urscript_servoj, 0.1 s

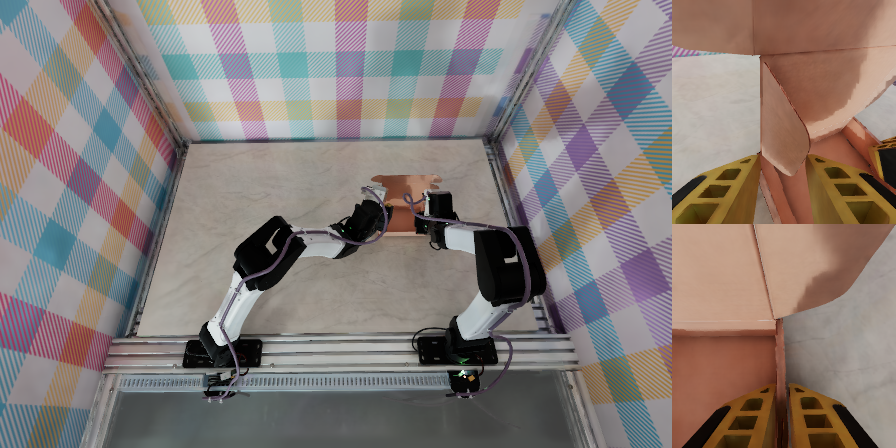R joints 6 96 40 7 4 5, 391 -276 33, 65 -1 -76, -1 -100 0, 6. L joints -52 129 79 26 -20 -18, 413 -135 84, 79 -47 -39, -45 -88 15, 32. Camera -162 0 963, 50 0 -86, -1 -100 -1
servoj([0.1125, 1.6725, 0.6988, 0.1182, 0.0769, 0.0937]) # right
rq_move(238) # right
servoj([-0.9090, 2.2465, 1.3737, 0.4561, -0.3415, -0.3177]) # left
rq_move(167) # left

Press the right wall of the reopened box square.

rq_move(247) # right
servoj([-0.8858, 2.2294, 1.3323, 0.4783, -0.3203, -0.3140]) # left
rq_move(165) # left
